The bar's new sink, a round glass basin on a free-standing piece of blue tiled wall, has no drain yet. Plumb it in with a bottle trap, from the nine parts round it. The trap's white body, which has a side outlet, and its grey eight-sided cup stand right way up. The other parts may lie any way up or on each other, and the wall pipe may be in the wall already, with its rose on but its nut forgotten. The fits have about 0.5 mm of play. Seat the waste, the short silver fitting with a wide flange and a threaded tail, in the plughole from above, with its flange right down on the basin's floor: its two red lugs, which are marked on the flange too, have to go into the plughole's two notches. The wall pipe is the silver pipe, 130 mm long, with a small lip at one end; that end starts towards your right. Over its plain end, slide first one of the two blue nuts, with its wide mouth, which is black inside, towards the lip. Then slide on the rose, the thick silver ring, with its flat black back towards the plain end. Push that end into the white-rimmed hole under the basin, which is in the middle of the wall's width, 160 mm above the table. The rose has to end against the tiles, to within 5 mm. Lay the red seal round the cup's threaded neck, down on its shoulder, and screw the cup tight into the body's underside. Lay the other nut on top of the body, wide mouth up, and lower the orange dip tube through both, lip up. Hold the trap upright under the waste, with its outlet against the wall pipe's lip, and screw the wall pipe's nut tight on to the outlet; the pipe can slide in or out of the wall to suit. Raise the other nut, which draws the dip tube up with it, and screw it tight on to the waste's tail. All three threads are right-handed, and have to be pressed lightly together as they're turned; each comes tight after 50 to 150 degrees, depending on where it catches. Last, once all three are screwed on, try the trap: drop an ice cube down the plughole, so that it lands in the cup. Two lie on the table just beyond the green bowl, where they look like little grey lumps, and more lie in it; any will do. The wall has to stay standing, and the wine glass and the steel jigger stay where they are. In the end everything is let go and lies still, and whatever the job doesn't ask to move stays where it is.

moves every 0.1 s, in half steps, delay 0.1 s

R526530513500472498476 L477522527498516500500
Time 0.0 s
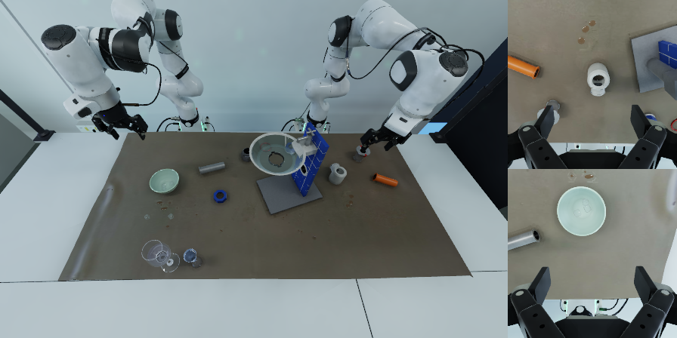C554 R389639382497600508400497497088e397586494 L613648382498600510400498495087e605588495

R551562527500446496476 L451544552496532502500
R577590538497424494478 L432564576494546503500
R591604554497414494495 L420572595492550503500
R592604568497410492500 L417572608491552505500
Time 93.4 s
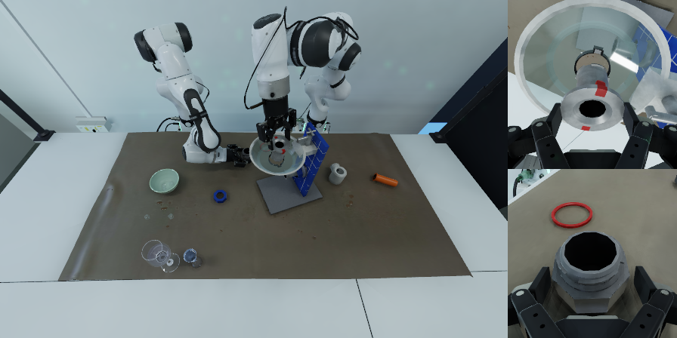C554 R495719433584542535538500408086e409595475 L521631371518595474581500558072e581599478

R498498502502500500460
R498498502502500500460
R498500502502500500460
R500500502502500500460
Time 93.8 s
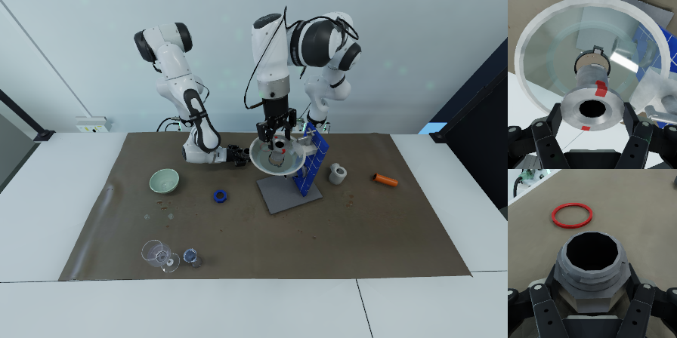C554 R495719433584542535538500408067e409595475 L521630371518595474581500558072e581598478

R500500502502500500460
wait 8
L498506502
L498508502
L496512504
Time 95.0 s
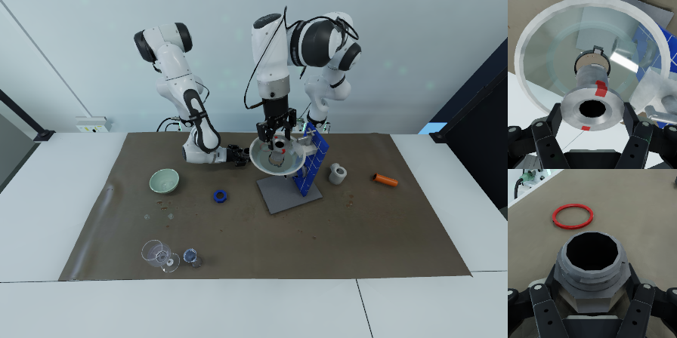C554 R496719434584542535538501408067e409595475 L521631371519595474581500558072e581598478

L496514504
L496514502
L496514500
L496512498
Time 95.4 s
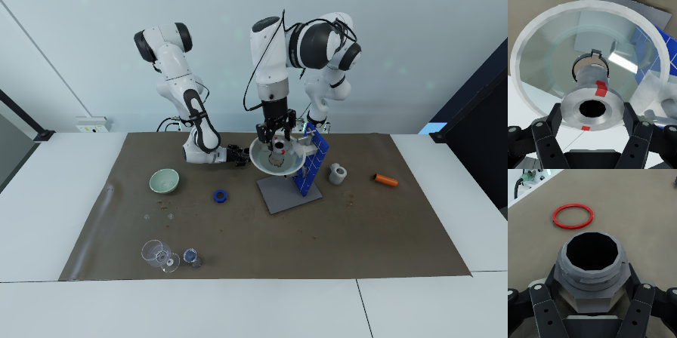C554 R496719434584542535538501408067e409595475 L521632372519595475582498558072e581598478

L496514498
L498510498
L498508498
L498504498
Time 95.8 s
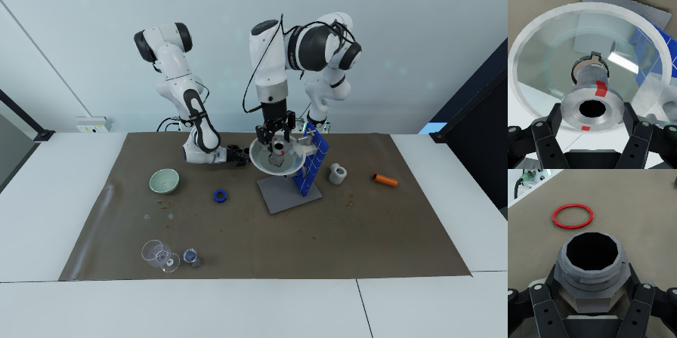C554 R496719434584542535538501408067e409595475 L521634372520595475582498557072e582598479

L496502496
L496502496499500506490
L496502496499500506490
L496502498
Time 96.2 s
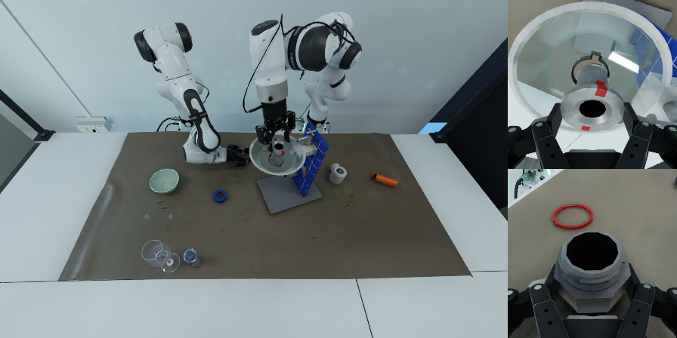C554 R496719434584542535538501408067e409595475 L521634372520595474582499557072e582598479

hold
hold
hold
L498502502
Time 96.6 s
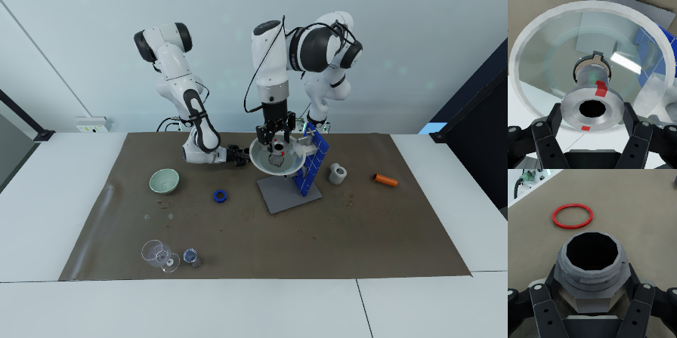C554 R495719434584542535538501408067e409595475 L521634371518595474582500557072e582597479

L496504502
L496506502
L496508500
L496508500
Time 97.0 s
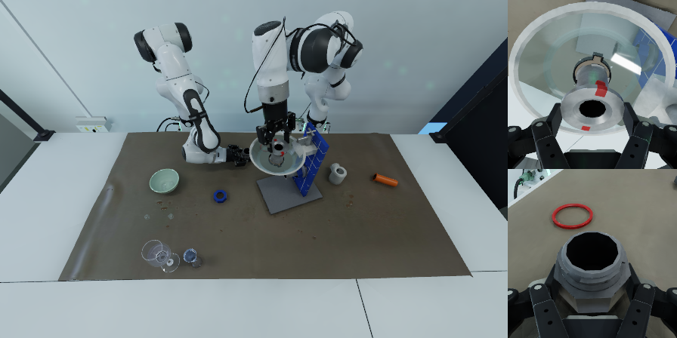C554 R495719434584542535538501408067e409595475 L521635372518595474582500557072e583597480

L498508500
L498508502
L498508502
L498508502
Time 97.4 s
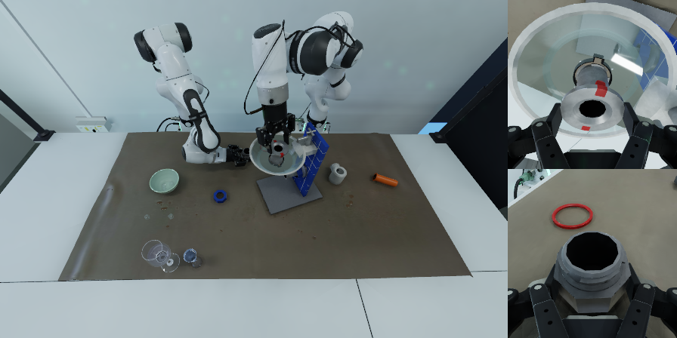C554 R495719434584542535538501408067e409595475 L521636372518595474582500557072e583597480

L498508502
L498506502
hold
hold
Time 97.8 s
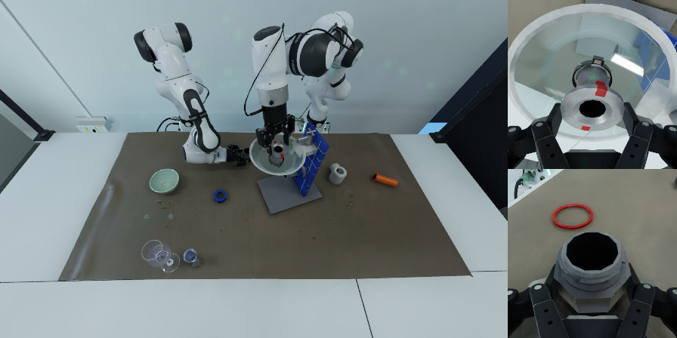C554 R495719434584542535538501408067e409595475 L521637372518595474582500557072e583597480

hold
hold
hold
hold
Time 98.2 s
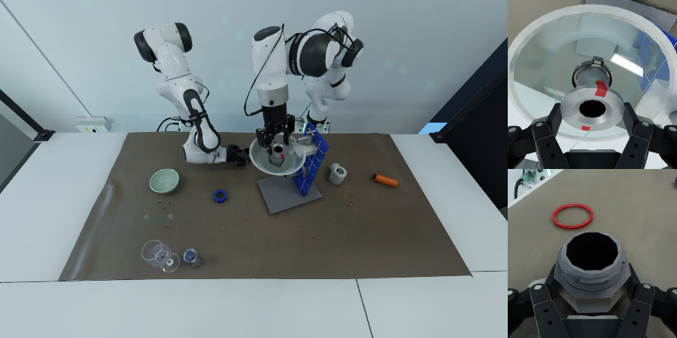C554 R495719434584542535538501408067e409595475 L521637372518595474582500557072e583597480

hold
L500510498
L500522498
L502532498
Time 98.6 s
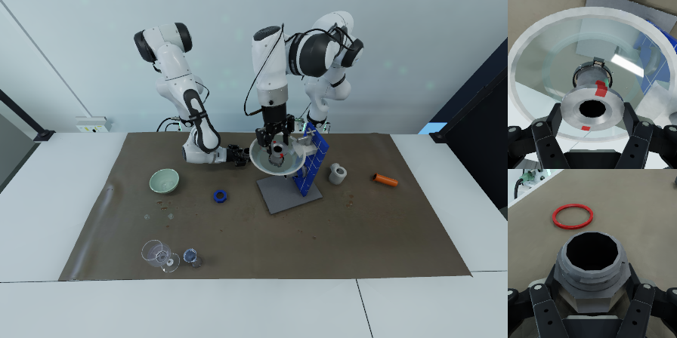C554 R495719434584542535538501408067e409595475 L520638372517595474582500557072e583597480

L502536500
L502534502
L502530504
L502520504
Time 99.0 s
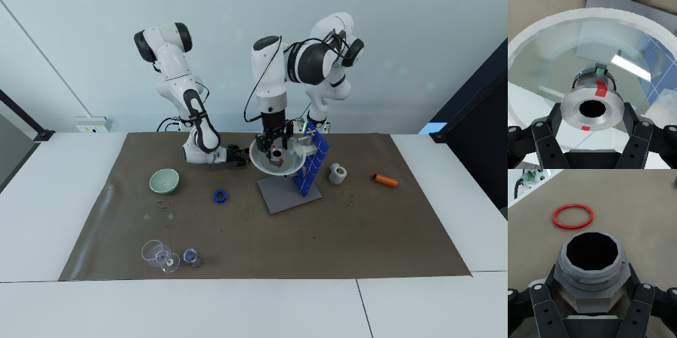C554 R495719434584542535538501408067e409595475 L520643371517595475582500558072e584596481

L502514504
L502512504
L502514502
L500516502
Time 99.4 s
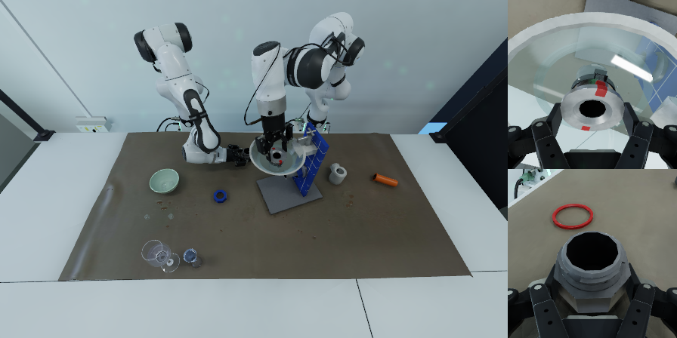C554 R495719434584542535538501408067e409595475 L521646371518595475582500558072e584596481

L500516502
L500516502
L500510500
L502508498
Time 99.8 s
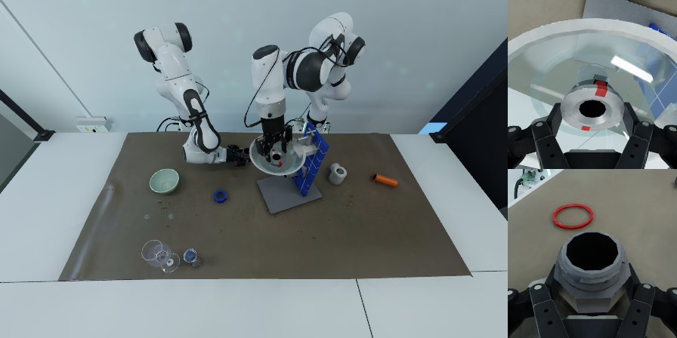C554 R495719434584542535538501408067e409595475 L521648372518595475582500558072e585596482

L502504498
L502500498
hold
hold
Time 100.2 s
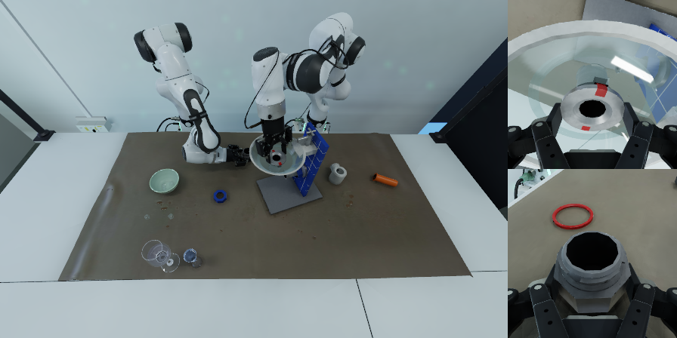C554 R495719434584542535538501408067e409595475 L521649372518595475582500558072e585595482

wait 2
L502498498498500500514
L500498498498500500514
L502498498500500500514
L502500500500500498511
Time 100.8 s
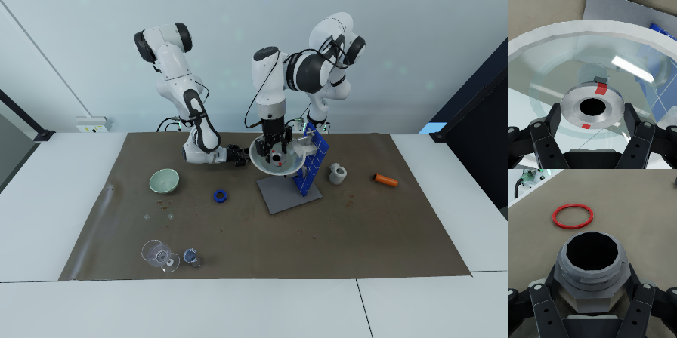C554 R495719434584542535538501408067e409595475 L521649372517595474582501558080e585595482

L500504502
L498508502
L498508502
L498508502
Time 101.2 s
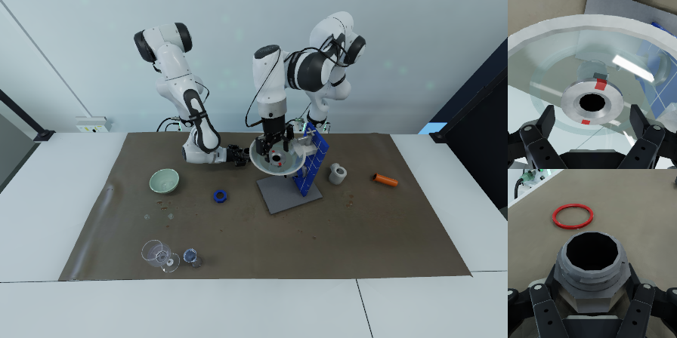C554 R495719434584542535538501408067e409595475 L521648371517595474582501558086e585595482

L498506500
L498504500
hold
hold
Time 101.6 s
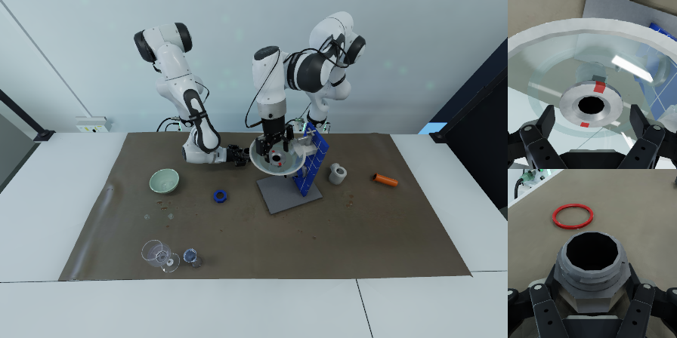C554 R495719434584542535538501408067e409595475 L521649372517595474582501558086e585595482

hold
L499500494
L499500494
L499500494
L499498494
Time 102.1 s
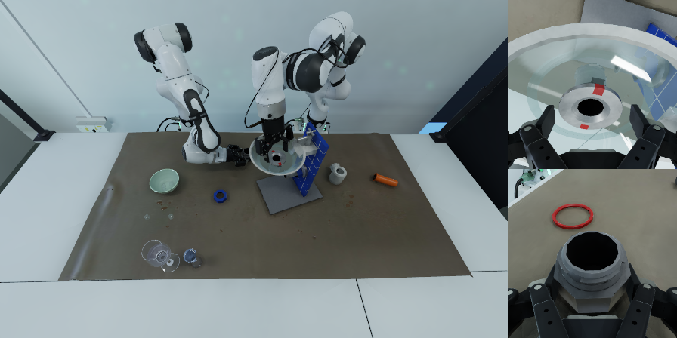C554 R495719434584542535538501408067e409595475 L521649372518595474582500557086e585595482

L498498496
L498496496
hold
hold
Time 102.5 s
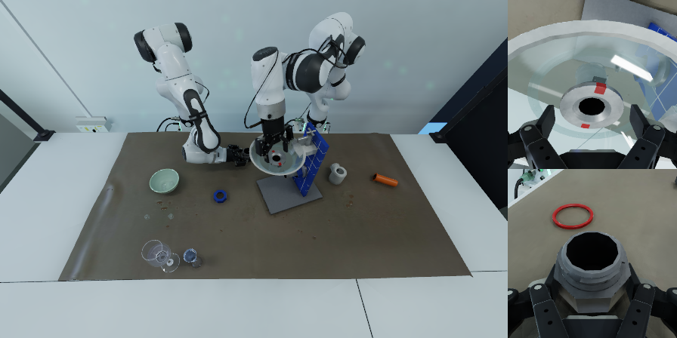C554 R495719434584542535538501408067e409595475 L521649372518595474582500557086e585595482

hold
hold
hold
L500470500
L500438500
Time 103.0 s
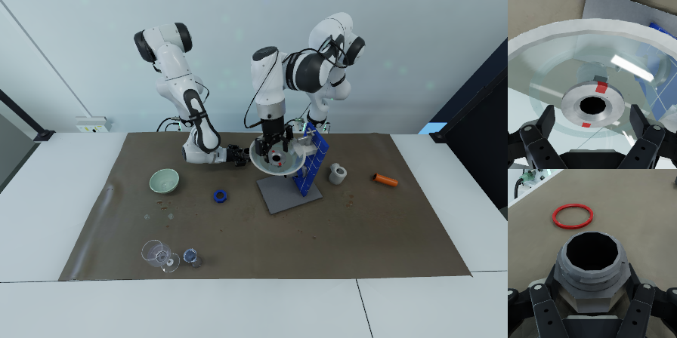C554 R495719434584542535538501408067e409595475 L521649372518595474582500558086e584596482

L499414510
L498404520500500502500
L496412551501488506500
L494422577501476512500
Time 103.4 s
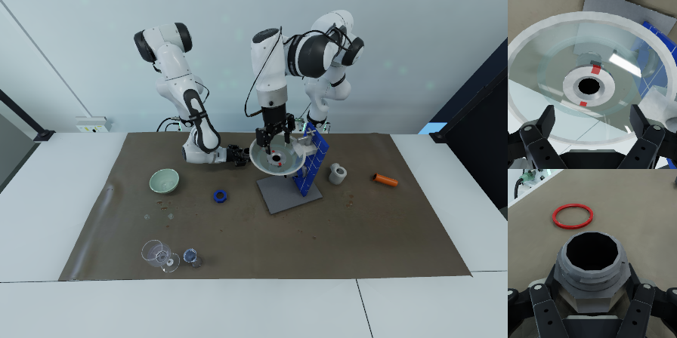C554 R495719434584542535538501408067e409595475 L521637374519595474580500560086e584596482

L492438595502470514500
L494448609502468516500
L498454613502470514500
L501460615502470514500
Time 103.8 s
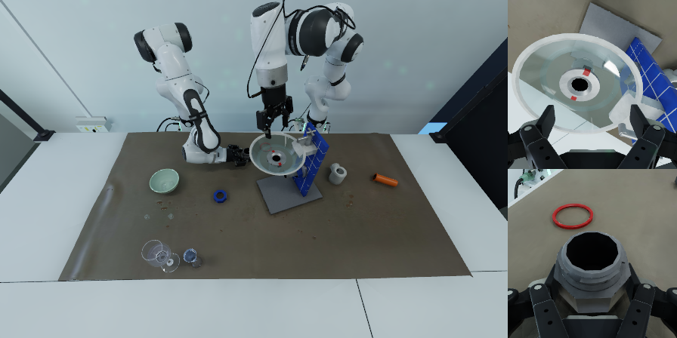C554 R495719434584542535538501408067e409595475 L520627384517596477571504571086e584594486

L503466616501470512500
L505470616501470512500
L505484620501466512500
L505496622502464514500
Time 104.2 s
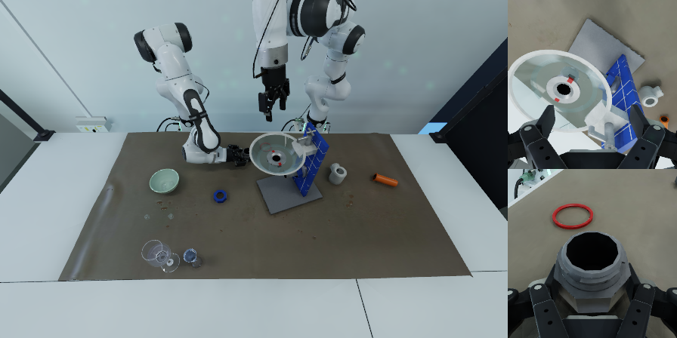C554 R495719434584542535538501408067e409595475 L519620397515597479558508581086e586590494

L505506602501470512500
L508538590503470510500
L507566580503470510500
L505578568503470510500
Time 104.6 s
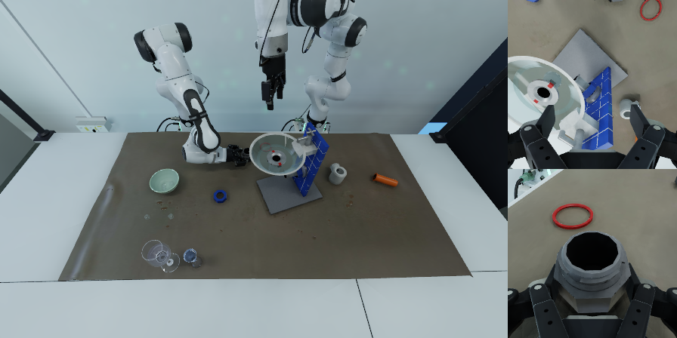C554 R495719434584542535538501408067e409595475 L519620410514597482544510589086e589588503

L505590562501470512500
L509596559499470512500
L513600559499468512500
L517602559499468512500
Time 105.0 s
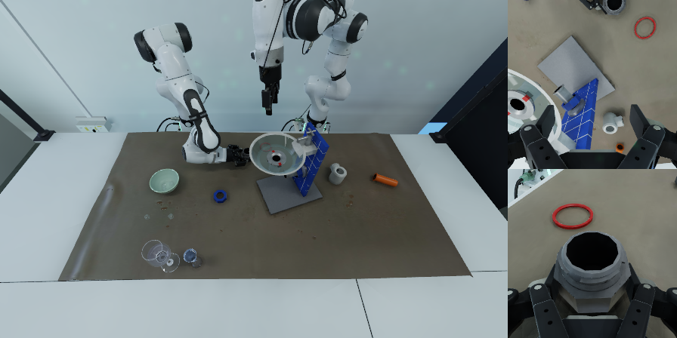C554 R495719434584542535538501408067e409595475 L517631416513598486530510595086e592587509

L517602559499466512500
L516602557500466514500
L516602557499466512500
L516602557499466512500
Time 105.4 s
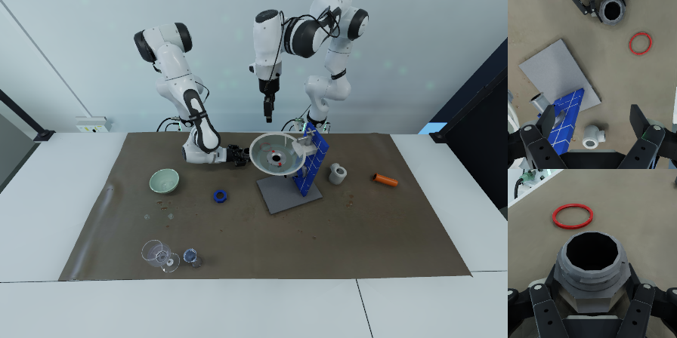C554 R495719434584542535538501408067e409595475 L517645422511599489515509598086e594586515

L516602557499466512500
L515602559499466512500
L513602559497466510500
L513602559497464510500
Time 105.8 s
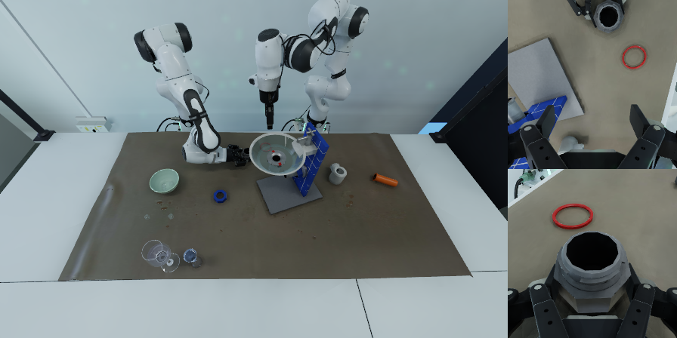C554 R495719434584542535538501408067e409595475 L517659428509599492499508600086e595586520

L513600559497464510500
L514600557499464510500
L516600555499464510500
L516600555499464510500
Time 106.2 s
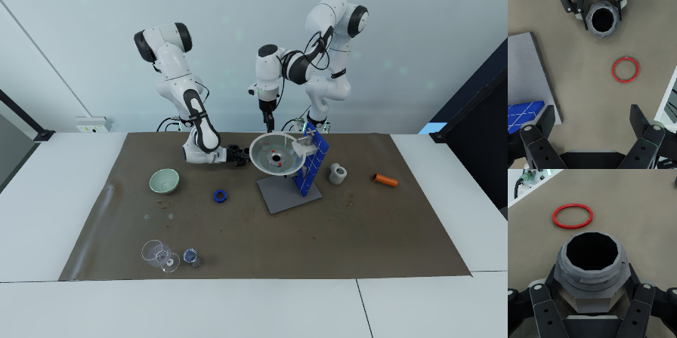C554 R495719434584542535538501408067e409595475 L517673435507600495483507598086e596586523

L516600555499464510500
L518598552499464508500
L518598552499464508500
L520596550499462508500
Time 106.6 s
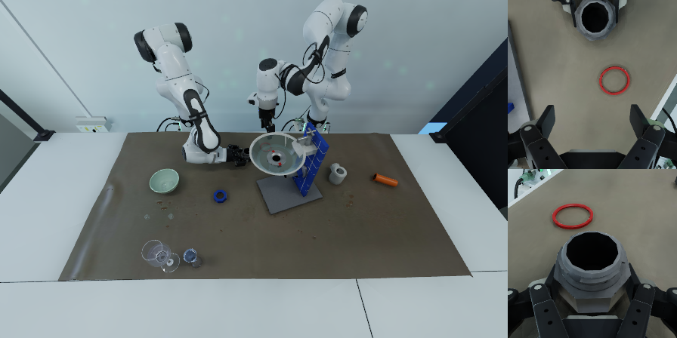C554 R495719434584542535538501408067e409595475 L516687441505600498467504594086e595586524

L518598550499462508500
L517598546499462508500
L517594542501464508500
L516586534501468508500
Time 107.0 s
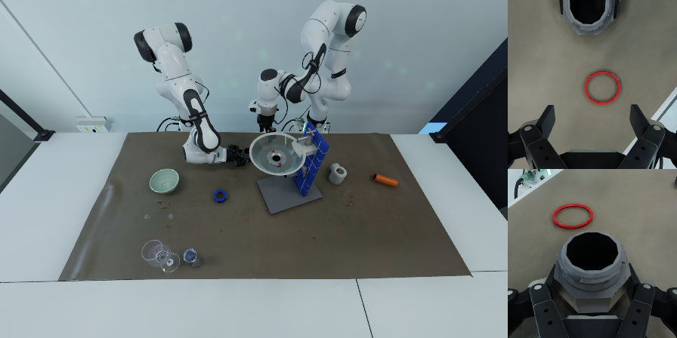C554 R495719434584542535538501408067e409595475 L517699448503600499452502588086e595586524

L513576529501472506500
L512568519501480506500
L509560511500486504500
L509552507500490504500
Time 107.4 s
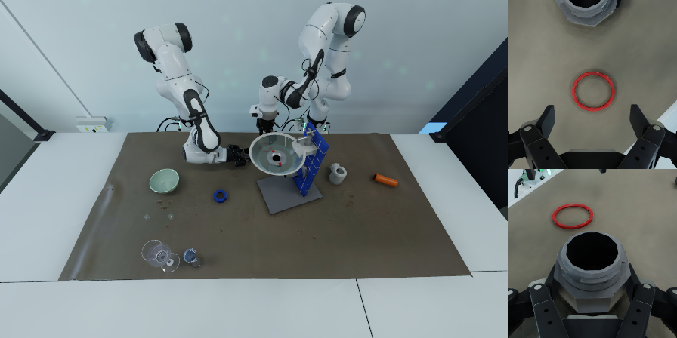C554 R495719434584542535538501408067e409595475 L517708451501600500444501583086e594586523

L511546505500492504500
L512542503500492502500
L512540501498492502500
L514538500498492502500
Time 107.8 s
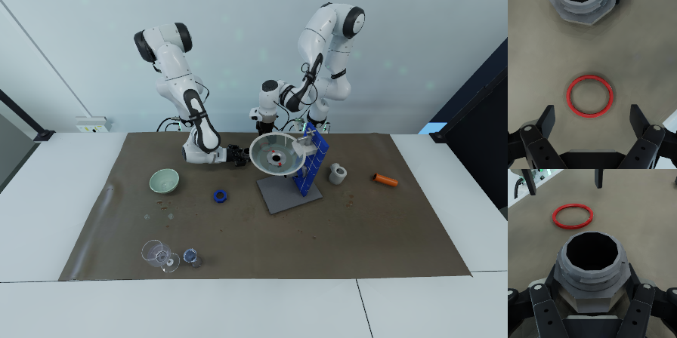C554 R495719434584542535538501408067e409595475 L517713452501600501443500582086e593586520

L516538500498492502500
L518532498498494500500
L518526496498494500500
L518522496496494500500
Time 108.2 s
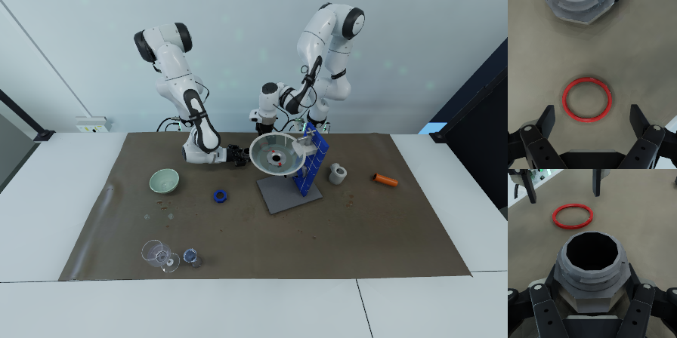C554 R495719434584542535538501408067e409595475 L516716453500600502443499582086e592586519

L517518494496494500500
L517518494496494500500
L517518494496494500500
L518516496496494500500
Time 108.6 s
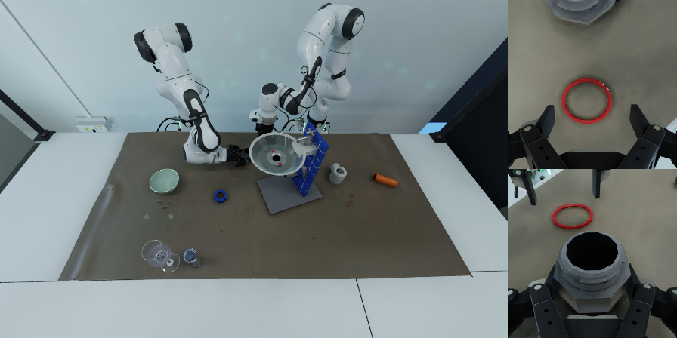C554 R495719434584542535538501408067e409595475 L517716453500600501442499582086e592586518

L514510498
L508504499
hold
L500494500
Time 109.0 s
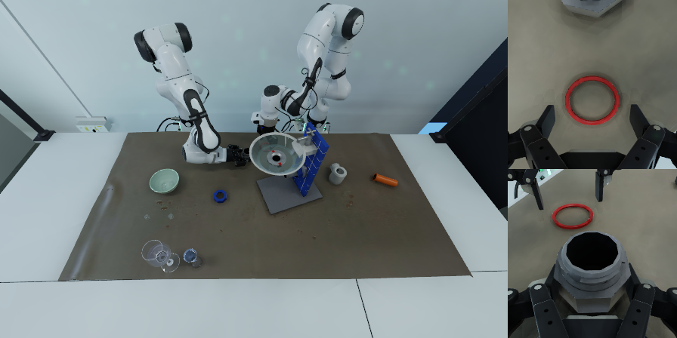C554 R495719434584542535538501408067e409595475 L519719452500600500441500580086e591586518

L500494500
L500494500
L500494500
L500494500
L500494500
L500494500
L500494500
L500496502
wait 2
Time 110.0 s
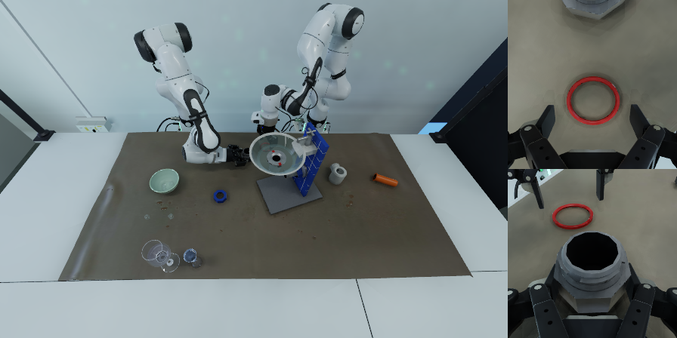C554 R495719434584542535538501408067e409595475 L519718452499600499440500580086e591586519

L500500504
L500502504
L500502504
L500502504
L500502504
L502510504
L502516504
L500522502
L498526500
L496528498502502500500
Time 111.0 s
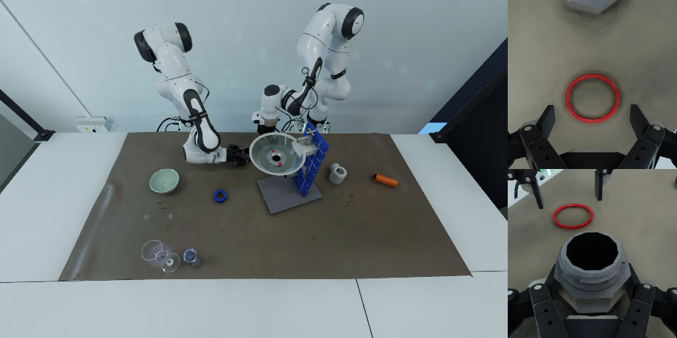C554 R495719434584542535538501408067e409595475 L519719453500600500440500580086e591586519

L493532495
L491532493
L491530491
L491526489
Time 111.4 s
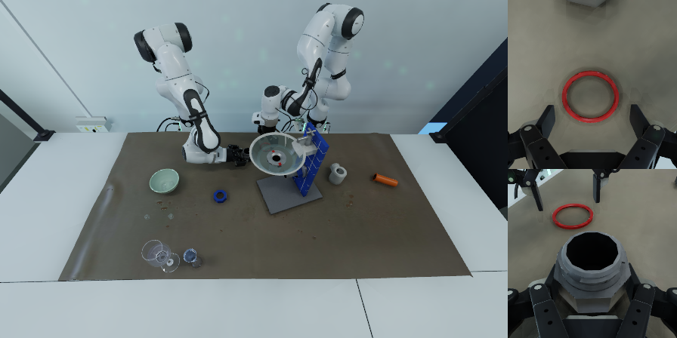C554 R495719434584542535538501408067e409595475 L520720454501600500440500580086e591586519

L491522487
L491520487
L491518487
L493516489
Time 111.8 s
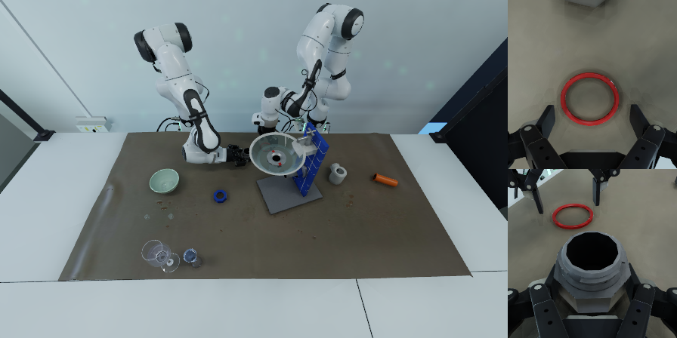C554 R495719434584542535538501408067e409595475 L520722454500600500441500581086e591586517

L493512493
L493506495
L494498497
L496494496
